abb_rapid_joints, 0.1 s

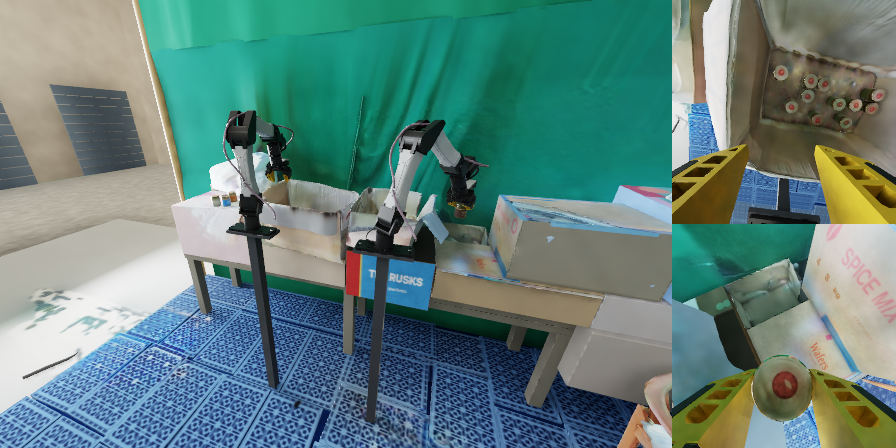R joints -39 109 72 -17 -7 -9, 387 -556 408, 53 -27 -80, -46 -89 0, 47. L joints 7 87 72 -60 0 0, 321 318 479, 27 4 -96, 14 -99 0, 64. Camera -818 -370 767, 88 30 -38, 32 -95 0
T_ROB_R: MoveAbsJ [-38.6,108.7,72.0,-17.3,-6.6,-9.2], vmax, fine, tool0;
T_ROB_R: g_MoveTo 47.4;
T_ROB_L: MoveAbsJ [7.4,86.7,72.4,-59.8,0.0,-0.3], vmax, fine, tool0;
T_ROB_L: g_MoveTo 63.7;

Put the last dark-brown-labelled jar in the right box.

T_ROB_R: MoveAbsJ [-34.2,99.2,72.5,-26.5,-9.4,-12.9], vmax, fine, tool0;
T_ROB_R: g_MoveTo 35.9;
T_ROB_L: g_MoveTo 64.0;
